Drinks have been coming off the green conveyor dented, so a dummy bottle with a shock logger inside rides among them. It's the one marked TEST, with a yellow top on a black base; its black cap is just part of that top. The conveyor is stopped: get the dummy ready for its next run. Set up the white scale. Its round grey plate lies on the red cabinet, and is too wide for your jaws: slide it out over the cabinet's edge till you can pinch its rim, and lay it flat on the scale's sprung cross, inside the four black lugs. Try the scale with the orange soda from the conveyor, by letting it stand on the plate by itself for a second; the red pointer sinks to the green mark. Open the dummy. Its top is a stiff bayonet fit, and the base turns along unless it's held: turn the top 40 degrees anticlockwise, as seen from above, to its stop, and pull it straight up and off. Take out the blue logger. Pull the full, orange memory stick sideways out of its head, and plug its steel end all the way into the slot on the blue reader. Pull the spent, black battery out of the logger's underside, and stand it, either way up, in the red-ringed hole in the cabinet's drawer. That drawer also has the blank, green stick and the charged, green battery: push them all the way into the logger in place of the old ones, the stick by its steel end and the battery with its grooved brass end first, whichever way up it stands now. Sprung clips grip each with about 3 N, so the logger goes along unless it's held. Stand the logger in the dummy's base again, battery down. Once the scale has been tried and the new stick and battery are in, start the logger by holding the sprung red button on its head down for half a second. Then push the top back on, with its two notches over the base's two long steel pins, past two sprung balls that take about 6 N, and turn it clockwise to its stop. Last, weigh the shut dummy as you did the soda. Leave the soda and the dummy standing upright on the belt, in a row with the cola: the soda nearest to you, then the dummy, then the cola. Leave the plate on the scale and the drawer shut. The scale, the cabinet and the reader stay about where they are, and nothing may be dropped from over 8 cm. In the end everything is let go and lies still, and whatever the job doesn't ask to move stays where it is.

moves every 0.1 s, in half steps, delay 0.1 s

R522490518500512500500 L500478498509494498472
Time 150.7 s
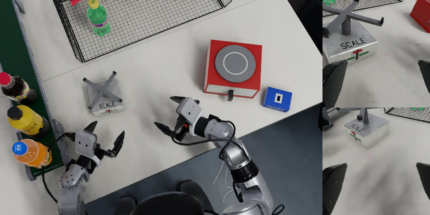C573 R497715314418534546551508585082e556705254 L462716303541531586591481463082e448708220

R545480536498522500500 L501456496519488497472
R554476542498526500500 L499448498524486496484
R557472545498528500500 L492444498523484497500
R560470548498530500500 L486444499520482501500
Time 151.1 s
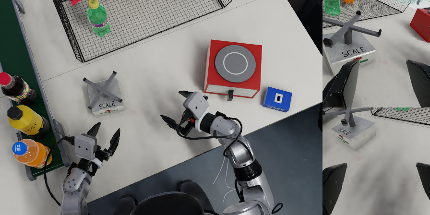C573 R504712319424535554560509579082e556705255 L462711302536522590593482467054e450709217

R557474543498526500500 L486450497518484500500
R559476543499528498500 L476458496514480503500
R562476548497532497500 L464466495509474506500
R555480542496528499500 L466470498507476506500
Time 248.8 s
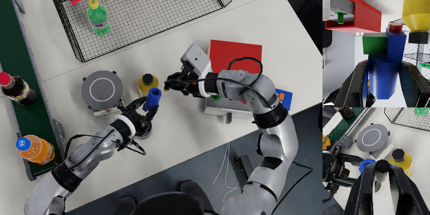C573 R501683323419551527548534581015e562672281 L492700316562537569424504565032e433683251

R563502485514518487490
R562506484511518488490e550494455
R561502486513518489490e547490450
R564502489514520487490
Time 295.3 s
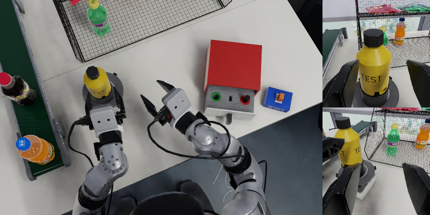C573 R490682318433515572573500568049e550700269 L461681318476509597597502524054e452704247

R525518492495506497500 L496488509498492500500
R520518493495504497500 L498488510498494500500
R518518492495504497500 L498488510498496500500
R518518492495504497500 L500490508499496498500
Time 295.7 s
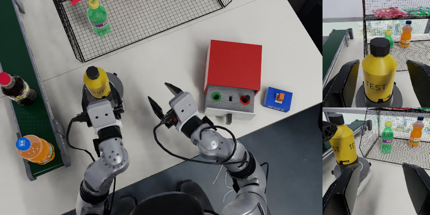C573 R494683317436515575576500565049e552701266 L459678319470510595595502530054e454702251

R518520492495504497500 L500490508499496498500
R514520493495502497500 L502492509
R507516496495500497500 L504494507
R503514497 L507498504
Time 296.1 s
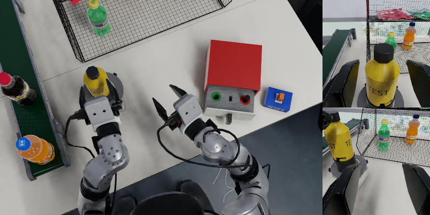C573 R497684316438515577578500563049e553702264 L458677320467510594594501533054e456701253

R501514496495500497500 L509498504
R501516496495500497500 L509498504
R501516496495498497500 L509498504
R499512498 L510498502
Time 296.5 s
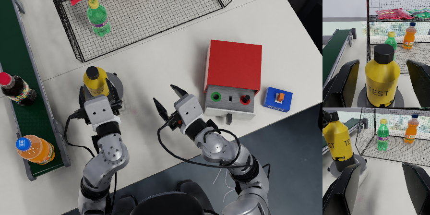C573 R497684316438516577578500562049e553702264 L458677320467511594594501533054e456701253

R499508498 L508500502
R498506500 L504500501
hold
hold
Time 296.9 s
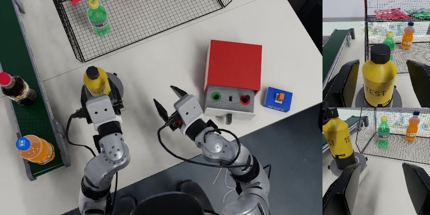C573 R497685316438518576578500563049e554702264 L459677320468511594595501532054e456701253

hold
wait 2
R514524487498508501500 L495502513
R525548475493514502500 L490506524
R533558467495520503500 L486508534
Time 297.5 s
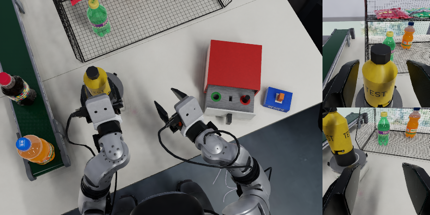C573 R499690315440521577579502561049e555703261 L458677321468511594595501532054e456701254

R519526480501512502500 L488504522
R518526478501512504500 L490502522
R523536475499514504500 L489502526
R531556466495518503500e526494418 L484504533501498502500
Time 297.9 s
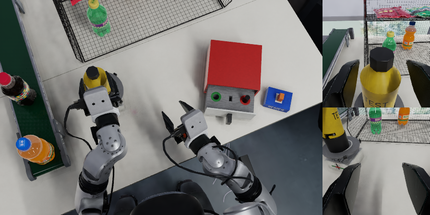C573 R504699310447524582585505553049e558705249 L457678326469512594595501531054e454700254

R515526479501512502500e520490453 L487504521
R516530477499512504500 L490500514
R523542473497514503500 L496496509
R533560465495518503500 L493496511
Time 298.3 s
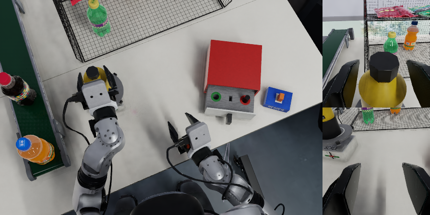C573 R508707305455527585589508545049e561704238 L455680330468512594595502532054e453698255

R517532480500512502500 L494496507
R519532480499512504500 L495496503502498500460
R527540476495516503500 L498494501502498500460
R532552469493518502500 L498492500502498500460
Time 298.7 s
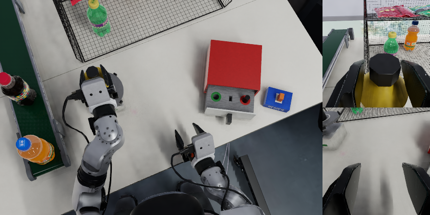C573 R513716301463530588593510536049e562702228 L455680331468512594595502532034e453698255

R541544477492522500500 L498492500502498500472
R552542480490526498500 L500494500502500500472
R567528494487532495500 L500494500502500500472
R575516504486536490500 L498494500
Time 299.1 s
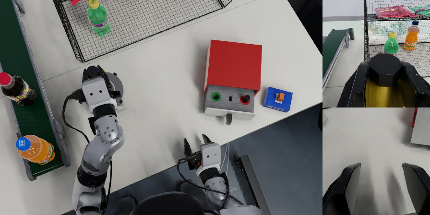C573 R521725297475536590597511522049e561700221 L455680331468512594595502532028e453698255

R578498517484536490500 L498494500
R577486523484534490500
R557484518487524493500
R554484522487524493500 L498476500
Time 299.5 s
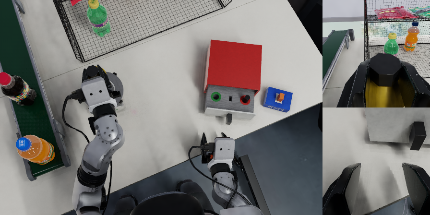C573 R535725301497544590600506501049e561700222 L455679331468511594595502532028e453697256

R561482527486526490500 L498452500
R550484523490520491500e509508537 L500456498
R535494535491512496500e511508548 L488466491500492498490
R522500555495506497500 L473472485502484499490
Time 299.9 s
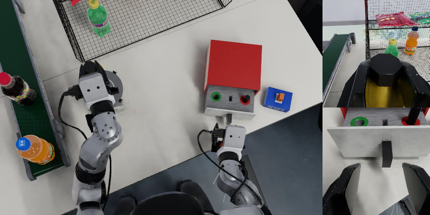C573 R543722306510549587599501488049e561703229 L454673331467511594594503533028e453695259

R515504549 L475474486502486499490
R517508539 L458478479504478499490
R517506541 L443484472504468499490
R515502555 L427484463506460501490
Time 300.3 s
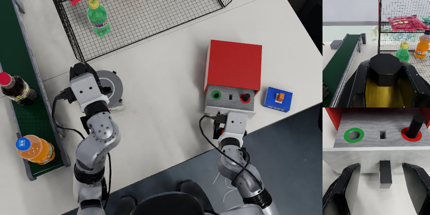C573 R545722315512550586599500487049e561704238 L448670328456511589590502544028e454694260

R517502556 L421486460506456501490
R515502555 L419490460503456503490
R515502555 L419494462504456501490
R512502536 L445496474502472500490
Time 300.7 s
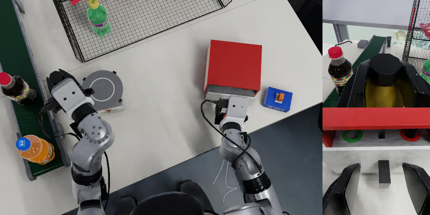C573 R547723325512551585599500486049e561704247 L435668321435508575576501565028e454694260

R512500526 L445502474502472500490
R511498521 L437504470500468500490
R507494520 L447504475500472500490
R507494512 L443508474500472500490e502504499
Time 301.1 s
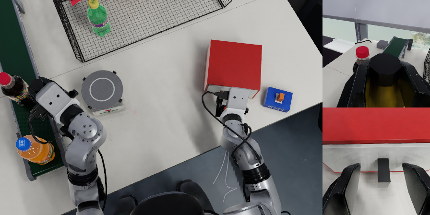C573 R547724330512552585599500486049e560704251 L424669316422509562562501578028e452694259

R507490506 L437512470500470500490e501504496
R505490505 L443510472500472500490
R503484486 L439508471500470500490
R500480467 L435510470500468500490
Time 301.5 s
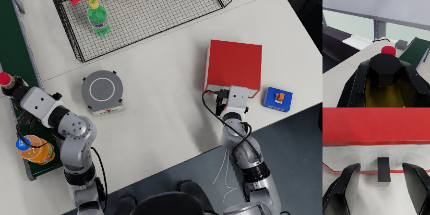C573 R547724330512552584599500486049e560704251 L414671311413510548548501588028e452695258

R498480467 L443510474498472500490
R491482461 L468514486500484500490
R491482453 L490518498
R493486463 L498518500
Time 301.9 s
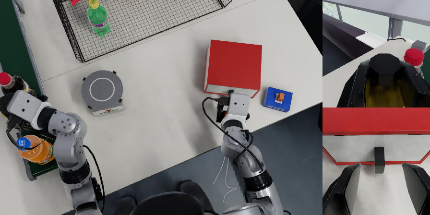C573 R548722324513551585599499486049e561704247 L406675307407512535536502593028e451695257

R494488484 L503516503
R497494497 L505510505
L505508505
L503506503
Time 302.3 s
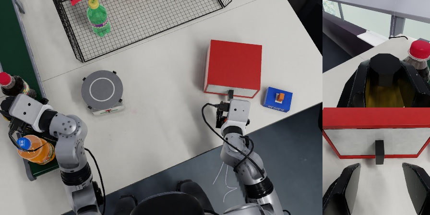C573 R547720321512551585599499486049e562704244 L406679307407513534535501594028e451697255

L503506503
L503500503501502504524
L505496505501502504524
L505494505501502504521e507500504
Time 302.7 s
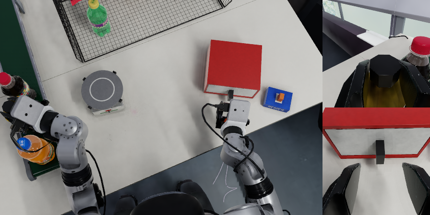C573 R547720320512551585599499486049e561704244 L406680307407512534535501594039e451698254

L503498505
L503500503
hold
L503502503
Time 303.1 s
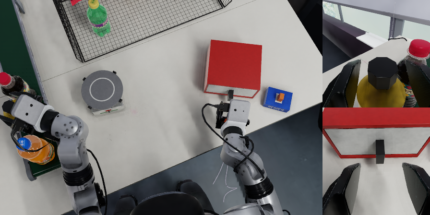C573 R547720320512551585599499486049e561704244 L406679307407510535535501594051e452698255

L503502503
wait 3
L516498494
L530494489
L532490485
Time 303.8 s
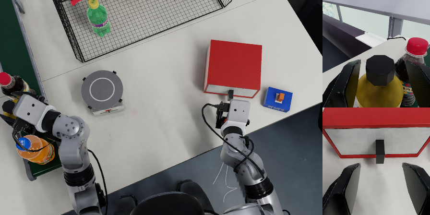C573 R547720320512551585599499486049e561704244 L407679307407511536536501593051e453698255

L521492491
L516494492
L516496494
L518496492
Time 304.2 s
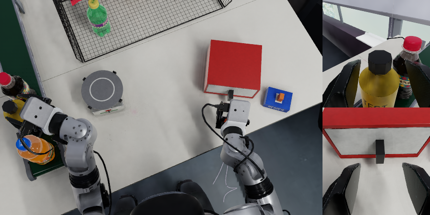C573 R547720320512551585599499486049e561704244 L411678305407510536536501593051e455699255

L518496494e525504506
L518496494e527502507
L515496491
L508492492
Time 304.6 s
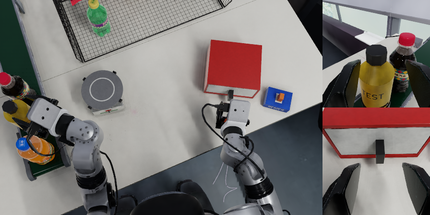C573 R547720320512551585599499486049e561704244 L415677305408511537537501593051e458700256

L507496496
L502498499
hold
hold
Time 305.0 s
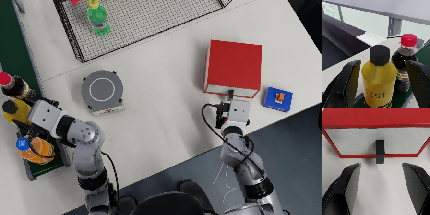C573 R547720320512551585599499486049e561704244 L416677304407510536536501593051e459700256

hold
hold
hold
hold
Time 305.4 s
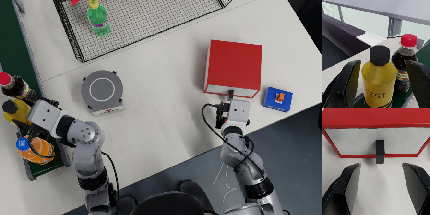C573 R547720320512551585599499486049e561704244 L416677304407510536536501593051e459700256

hold
hold
hold
hold
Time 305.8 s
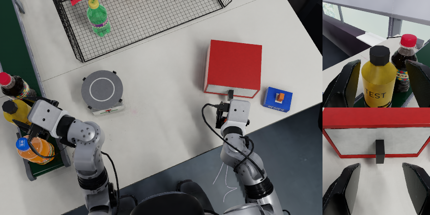C573 R547720320512551585599499486049e561704244 L416677304407510536536501593051e459700256

hold
hold
hold
hold
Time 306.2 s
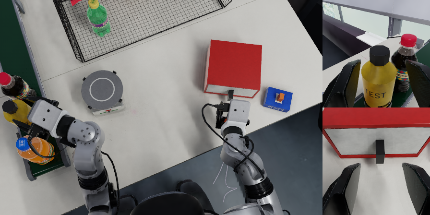C573 R547720320512551585599499486049e561704244 L416677304407510536536501593051e459700256

done
